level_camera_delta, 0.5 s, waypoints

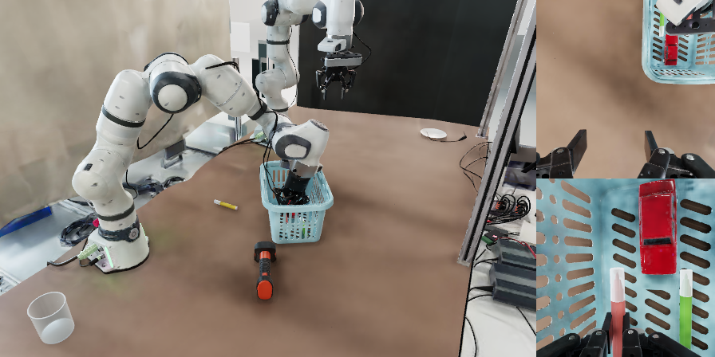R 62 780 1102, -28 96 1, 96 28 7, 14. L 243 435 1351, 0 100 0, -100 0 -8, 63. Camera 857, 0 50 86, 100 0 0

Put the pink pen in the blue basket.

R497550490497499497486 L500500500500500500499
